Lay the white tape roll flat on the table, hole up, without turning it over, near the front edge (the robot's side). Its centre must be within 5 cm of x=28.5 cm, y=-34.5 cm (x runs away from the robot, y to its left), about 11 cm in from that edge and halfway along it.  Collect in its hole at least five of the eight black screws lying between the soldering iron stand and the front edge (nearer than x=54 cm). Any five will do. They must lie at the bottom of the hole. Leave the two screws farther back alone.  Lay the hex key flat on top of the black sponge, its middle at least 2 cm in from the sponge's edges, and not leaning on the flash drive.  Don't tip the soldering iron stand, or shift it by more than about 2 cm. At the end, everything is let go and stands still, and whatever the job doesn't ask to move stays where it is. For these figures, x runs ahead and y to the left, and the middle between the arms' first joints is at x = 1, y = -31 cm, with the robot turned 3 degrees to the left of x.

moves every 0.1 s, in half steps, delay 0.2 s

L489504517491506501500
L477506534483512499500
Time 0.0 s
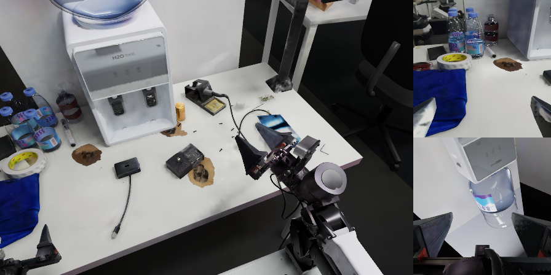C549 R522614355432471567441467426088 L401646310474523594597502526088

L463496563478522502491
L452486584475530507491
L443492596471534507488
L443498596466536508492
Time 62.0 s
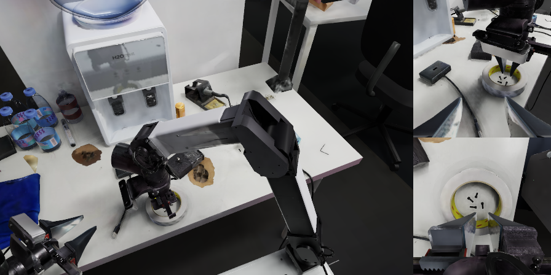C549 R472664338500600498543499410019 L437643314554533578582499443039

R622488572500484496500
R619496573501480498500
R617502572502478501500
R615506573501478503500
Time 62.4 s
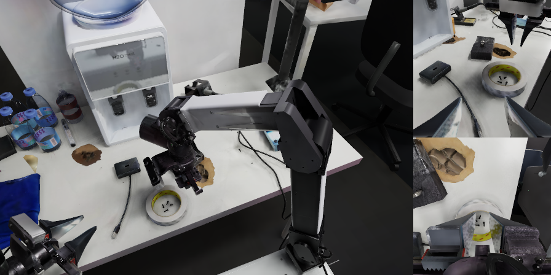C549 R492659350501600497548497412020 L437643314554533578582499443039

R613510572501478503500
R610514569502478501500
R603514564502480501500
R597516559500480500500
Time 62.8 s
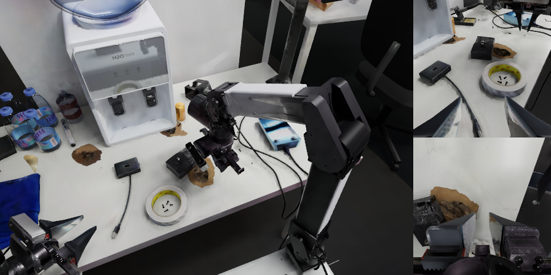C549 R515661364501600498556498417020 L437643314554533578582499443039

R580522552499482502500
R568530545499484502500
R546540534499488502500
R530544527500492500500
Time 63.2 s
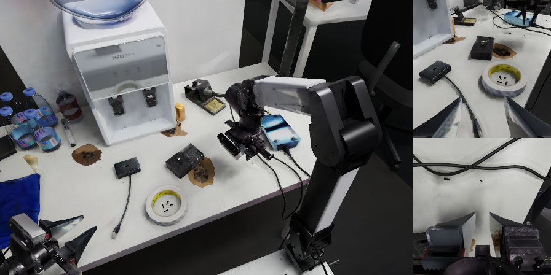C549 R531665375500600498562498422020 L437643314554533578582499443039

R514540519
R507532514
R503518508
R503508503
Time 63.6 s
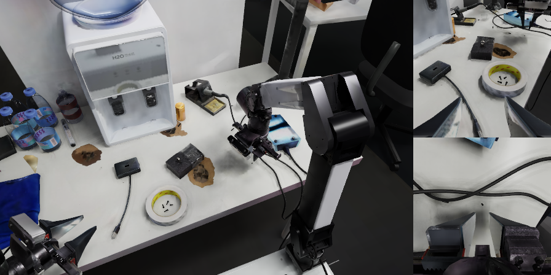C549 R535673379500600498564498423020 L437643314554533578582499443039

R503502499
hold
hold
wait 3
R502506496
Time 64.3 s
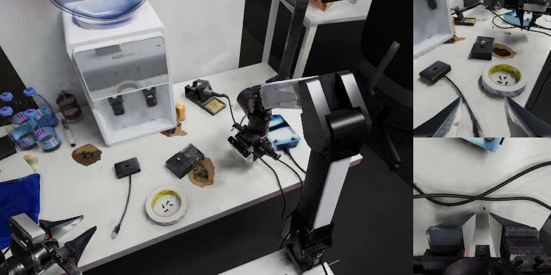C549 R535673380500600498564498424020 L437643314554533578582499443039

R502512494
R500514494
R500516496
R499516497
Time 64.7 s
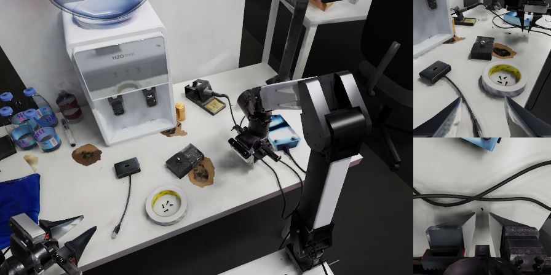C549 R536675378501600497565498424020 L437643314554533578582499443039

R499514497
R498512499
R497512501
R497510501
